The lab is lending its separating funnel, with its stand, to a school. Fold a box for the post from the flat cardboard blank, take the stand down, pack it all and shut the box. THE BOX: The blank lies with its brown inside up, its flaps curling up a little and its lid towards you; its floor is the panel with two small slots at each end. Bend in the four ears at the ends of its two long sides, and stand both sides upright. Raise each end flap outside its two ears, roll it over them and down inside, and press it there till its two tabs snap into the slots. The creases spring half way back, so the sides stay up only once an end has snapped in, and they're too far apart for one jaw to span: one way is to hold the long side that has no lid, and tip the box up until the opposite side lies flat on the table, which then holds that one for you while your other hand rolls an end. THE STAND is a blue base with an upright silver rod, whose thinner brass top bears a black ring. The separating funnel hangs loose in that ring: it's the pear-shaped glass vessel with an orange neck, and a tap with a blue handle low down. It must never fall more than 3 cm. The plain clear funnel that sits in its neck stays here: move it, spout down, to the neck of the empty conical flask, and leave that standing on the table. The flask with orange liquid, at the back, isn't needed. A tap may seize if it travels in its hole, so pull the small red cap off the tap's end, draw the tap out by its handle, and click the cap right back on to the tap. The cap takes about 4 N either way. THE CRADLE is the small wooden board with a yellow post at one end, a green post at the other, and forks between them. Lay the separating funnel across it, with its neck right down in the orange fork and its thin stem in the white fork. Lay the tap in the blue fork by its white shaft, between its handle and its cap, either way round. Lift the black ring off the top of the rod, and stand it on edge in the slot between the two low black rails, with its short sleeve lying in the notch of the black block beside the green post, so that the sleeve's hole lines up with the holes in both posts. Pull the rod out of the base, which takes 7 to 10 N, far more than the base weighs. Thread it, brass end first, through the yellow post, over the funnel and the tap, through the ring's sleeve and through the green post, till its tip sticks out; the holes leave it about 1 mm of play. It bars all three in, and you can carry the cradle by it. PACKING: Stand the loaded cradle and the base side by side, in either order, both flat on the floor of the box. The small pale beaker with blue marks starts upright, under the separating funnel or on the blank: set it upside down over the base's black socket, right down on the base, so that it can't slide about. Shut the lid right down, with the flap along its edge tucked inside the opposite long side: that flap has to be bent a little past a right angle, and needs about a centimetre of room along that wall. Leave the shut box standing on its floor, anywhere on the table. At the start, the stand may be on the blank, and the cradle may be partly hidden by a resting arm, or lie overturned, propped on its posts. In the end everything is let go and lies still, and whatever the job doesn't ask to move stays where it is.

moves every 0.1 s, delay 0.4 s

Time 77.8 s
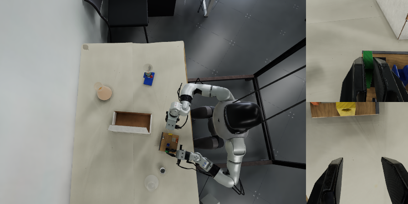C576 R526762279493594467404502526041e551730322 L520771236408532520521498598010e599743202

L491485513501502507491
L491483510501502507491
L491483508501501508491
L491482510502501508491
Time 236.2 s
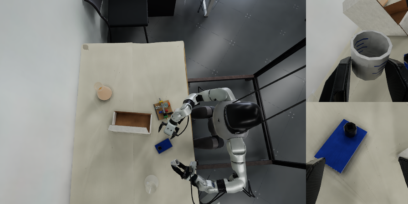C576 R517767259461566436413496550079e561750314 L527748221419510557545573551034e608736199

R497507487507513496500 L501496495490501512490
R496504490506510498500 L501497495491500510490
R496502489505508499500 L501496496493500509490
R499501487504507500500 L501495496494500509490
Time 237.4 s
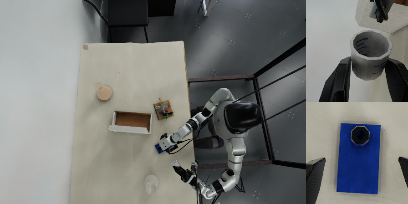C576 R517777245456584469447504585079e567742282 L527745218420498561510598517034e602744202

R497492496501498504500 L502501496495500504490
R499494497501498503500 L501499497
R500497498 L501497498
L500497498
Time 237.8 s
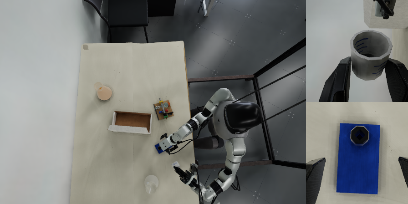C576 R516777245455584469447503585079e568742282 L527742217423492563492600502034e599746203

L500497499
L500497499
L501498499
hold
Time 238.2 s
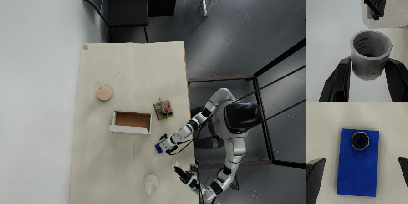C576 R516775244453583470446500584079e567741282 L527743217423493564491600500034e598746203

hold
hold
hold
hold
R500512498 L500499501495499506490
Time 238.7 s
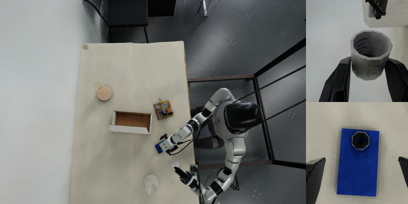C576 R516775244453583470446500584079e568741282 L527742217423492563490599500034e598746203

R500522496500501500500 L499498502492498510490
R500526496 L499501502490498510490
R501523498 L499502501491498509490
R500520500 L499502501491498508490
R500517500 L499502502492498507490
R499514500 L499502502494499505490
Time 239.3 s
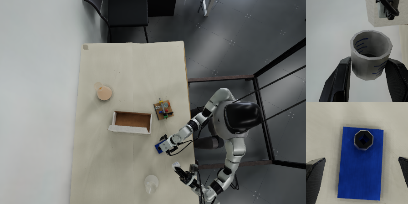C576 R516779243453583469446500584079e568742282 L527741217423489563482598495034e599747203

R499513502 L499502501495499505490
R500511502 L500502500496499503490
R500507502 L500501502492498508490
R500504502 L499500503489498513490
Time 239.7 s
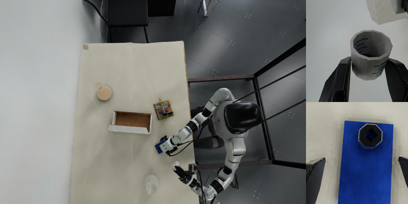C576 R516785242453582469446500584079e569743282 L527741217423487563472595486034e599748204

R500503502 L499500503485497516490
R500503502 L499500503484497517490
R500503502500501499465 L499501504484497517490
R500503502500501499465 L498501504484497517490
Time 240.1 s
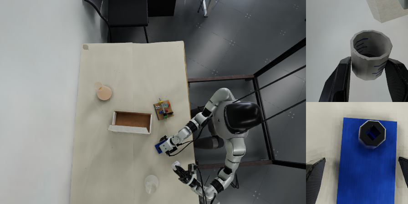C576 R516787242452582469446500584079e569744283 L527740218423486562467593481034e600748204

R501502501500501499478 L499502503489497511490
R501502500500501499485 L499503502494498505490
R501502500500500499485 L499503501e502498498
R502502500500500499485 L499503501e501497498
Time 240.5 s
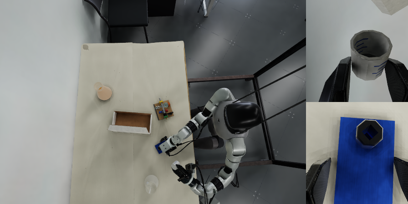C576 R516788243452582470446499584064e569744283 L527739218425480563448577463034e601750205

R502501500 L500503501
R502501501 L499502500
R502502501 L499502500
R501501500 L499502500
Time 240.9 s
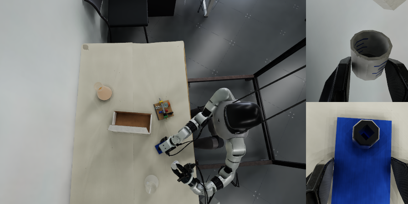C576 R515788243452582470447499585060e569744283 L527739219425479563444570456034e601750205

hold
R502502500
R501501500
hold
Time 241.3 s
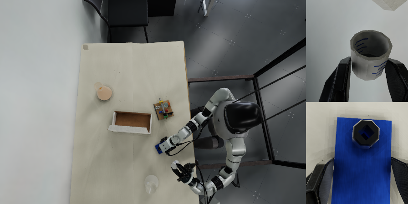C576 R515788243452582470447500585060e569744283 L527739219425479563444570457034e602750205

hold
R502486502500498500490 L500499504497500504490
R502471505500496500490 L500499507493500509490
R500461506499495501490 L500498510491500512490
R495458508498491505490 L500499513489500514490
R497463510498487505490 L499498516488500517490e501500500
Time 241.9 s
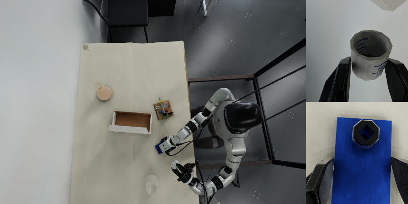C576 R515788243452582470447499585060e569744283 L527739219425479563444570456034e602750205

R500466514498482505490 L499497518487500519490e500498499
R504468515498478504490 L500497518487500519490
R503467520500478506490e493505515 L500497518489501517490
R500465527502480508490 L500499519489501515490
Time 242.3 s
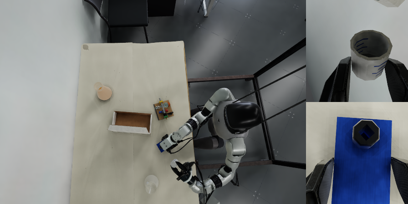C576 R517779247458585468441502581060e567744285 L526739222427476564436557449034e602751206

R500466528502478507490 L498498527489503516490
R506469520500476505490 L497498535489505517490e487500502
R508471515499477503490 L496498542491508515490e483497501
R511473510498477501490 L495501544494509510490
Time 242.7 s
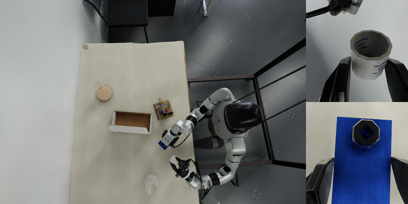C576 R520773251469584455425507566060e564746290 L526738226432472567428538443034e601752206

R508478507498482501490 L495501537499508506490
R505478509498483502490 L495503537498508505490
R503477509498484503490 L495503535497507505490
R501477511498485504490 L496502534498507504490
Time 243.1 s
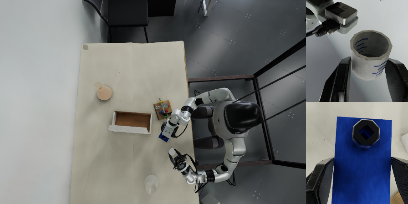C576 R520764263477584451411502545060e556743306 L524737239443469576418514444034e596752208

R501481506497488504490 L498503525499505502490
R499485501497493504490 L498503521499505502490
R496487498497497504490 L498503518499504503490
R494488498498499505490 L498502517499504503490
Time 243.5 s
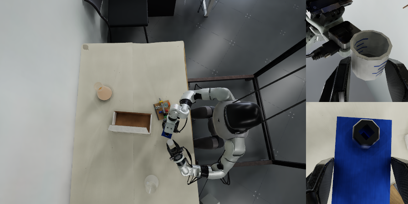C576 R523759268488584447404504528060e553738315 L522737251452467581413508452034e590752210

R493488499498500505490e497489505 L499502515499503502490e490494501
R493488499498500505490e497488506 L499501513499503502490e490493500
R495489499498499504490 L499501511500503502490
R498493497498499502490 L499500510501502502490
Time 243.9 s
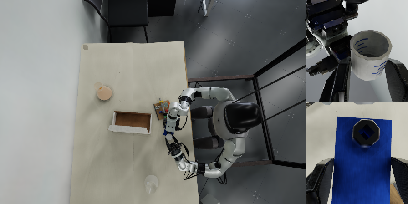C576 R524758269493584446402505520060e552736318 L521738258457467584410505456034e586752211

R496494500 L499499510501502502490
R496495501 L500498510500502502490e491493500
R497497501 L500498507e492492499
Re499494505 L500498503
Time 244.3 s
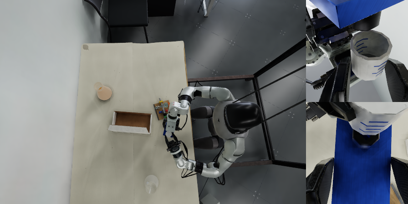C576 R524757268492583445402503519060e552734319 L521739261460467586409503459034e583750211

Re499495504 L500498502
L499497502
R502502499 L499497502
L499497501
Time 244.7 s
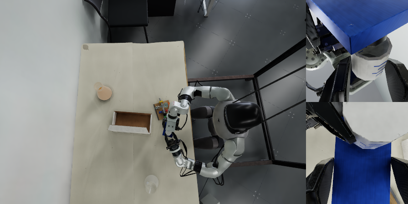C576 R523755268490583445402501520060e552734319 L521740264462467587408502460034e581749211

L500498501
hold
hold
hold
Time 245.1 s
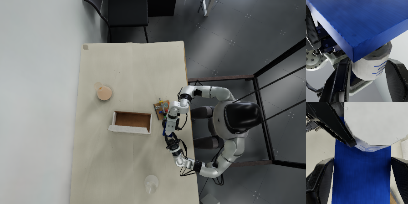C576 R523755268490582444402502519060e551733320 L521740264462467586408502460034e581749212

hold
L501501500
L502503499
L502506499
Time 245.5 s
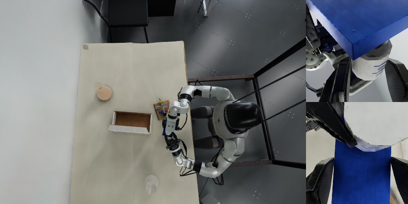C576 R523755268490583445402502520060e551733320 L520739264462467586408502460034e581749212

L502509499
L501510499e496495498
L501511499e495493498
L500512499
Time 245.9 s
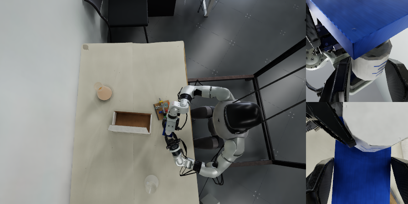C576 R523755269490583445402502520060e551733320 L521739264462466586408501461034e581749212

L500512499
L500511499
L500511499
L500511499e496497501
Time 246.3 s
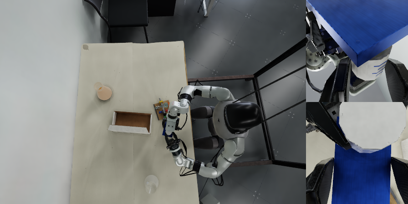C576 R523755269490583445402502520060e551733320 L521741264463466587408500461034e580748212

L500509499e496496500
L501506499
L500504499
L500503499
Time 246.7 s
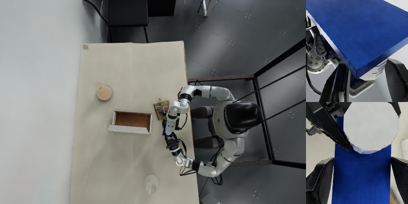C576 R523755269490583445402502520060e551733320 L521743264463466586408501461034e579748213

L500502499
L500502499
hold
hold
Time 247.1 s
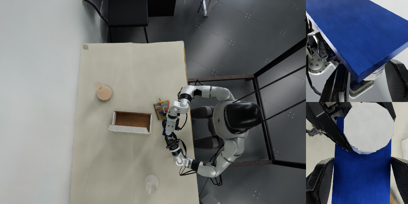C576 R523755269490583445402502520060e551733320 L521745264463466586408501461034e578747212

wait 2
L500500500500500500514
L500500500500500500513
L500500500500500500510
hold
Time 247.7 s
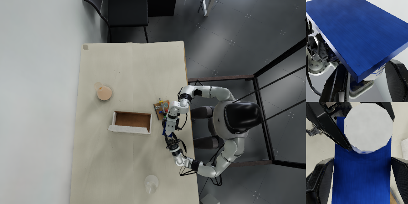C576 R523755269490583445402502520060e551733320 L521746264462466586408501461034e579747212

hold
hold
L506500486
L512500472
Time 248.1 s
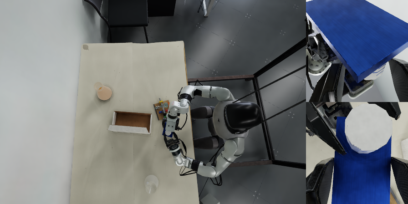C576 R523755269490583445402502520060e551733320 L521746264462466586408501461045e579747212

L513499468
L510495475504500495500
L507495479506499490500
L504495483508499483500
Re499495504 L501495488510499481500
R499503514500503500490e503497516 L499495491510498481500
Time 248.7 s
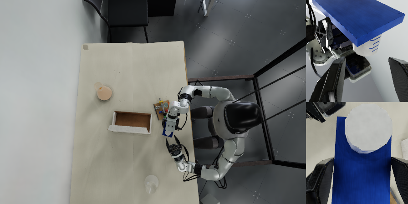C576 R523755269490583445402502520060e551732320 L524746255462468587408502460046e583746208

R498506529500506499490 L499497492509498482500
R497507537500508500490 L499497493507498484500
R497505537499508500490 L499497494507499485500
R496503538499508501490 L499497494507499485500
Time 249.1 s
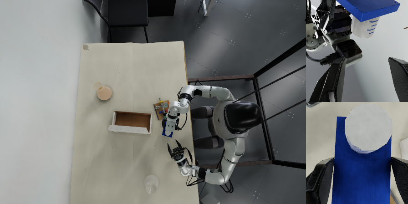C576 R522755269489583445402501520060e552732322 L526745249454468583411521459046e587742204

R495503538499508501490 L499498494507498485500
R495503538499508501490 L499498494508498485500
R495504539498508501490 L499499494508498485500
R495504539499509501490 L498499495508499486500
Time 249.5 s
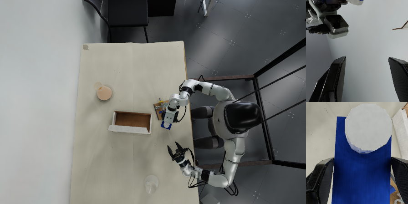C576 R521758282485583447405502530060e555733331 L525744247447471580418540460046e590739202

R495503539499509501490 L498499495508499486500
R494502540499509501490e519495521 L499499496509499486500
R494504541499509501490e519494520 L499499496509498486500
R496501525499506501490 L498500498511498485500
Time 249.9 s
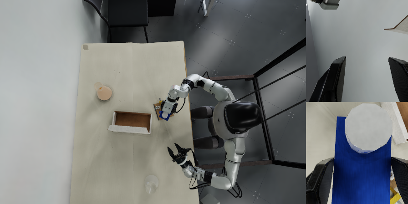C576 R519760296479583449408502540060e561734340 L525743244440474576427557462046e592735200

R498500510 L497500498513498483500
R499499502 L497501499515498482500
R499500503 L497501500516498482500
R499500503 L497502502517498482500
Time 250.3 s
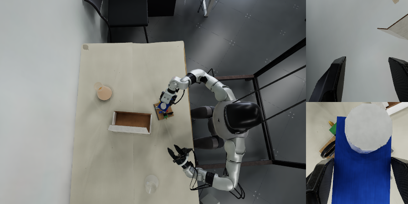C576 R518762309474584451413501548060e567733346 L524743243436477573436569466046e593733199

R500500503 L497502502517498483500
R500500503 L497502502518498483500
L497502503518498483500
L497502504518498483500
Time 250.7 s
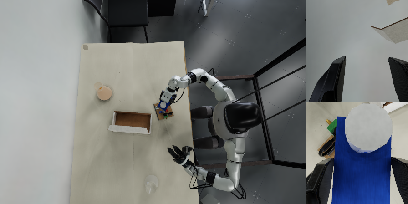C576 R518762311473583451413502549060e568733347 L523743243429479567455587479046e594733199

L497502504518498483500
L497501503518498483500
L497502503518498483500
L497502504518498483500
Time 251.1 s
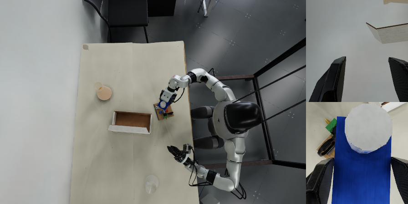C576 R518762311473583451414501550060e568733347 L521744243423481560473596497046e595733199

L497502504518498483500
L496502505518498484500
L495503505519497485500
L494503506519497486500
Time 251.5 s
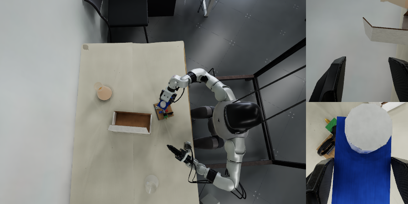C576 R518762311473583451414501550060e568733347 L520745244418484554490599513046e595734199

L493503507519497487500
L492503508520496488500e497520508
L491502509521495490500e496522510
L490501509521495491484
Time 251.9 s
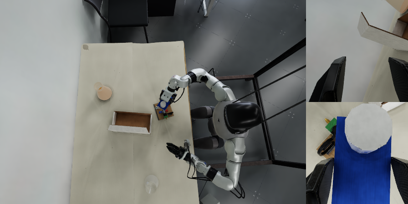C576 R518762311473583451414501550060e568733347 L518746245413489548509593537046e594736200

L489503509520494492484
L488502510521494493491
L488502510521493493500
L487502508520493493500
